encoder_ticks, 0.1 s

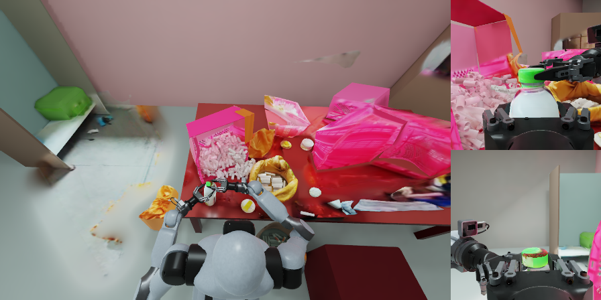R joints -25 60 -21 90 44 -5 -46, 466 141 245, 10 99 -3, 99 -10 0, 42. L joints 81 -61 -36 -112 -26 4 36, 466 137 195, 72 -69 -6, -69 -72 0, 77. Camera -79 45 1294, 62 0 -78, 2 -100 2
1759,2732,1811,3076,2544,1995,1526,42,2965,1352,1640,773,1750,2099,2456,77

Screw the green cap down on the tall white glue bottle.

1683,2708,1826,3183,2516,1972,1688,35,2965,1352,1640,773,1750,2099,2456,71
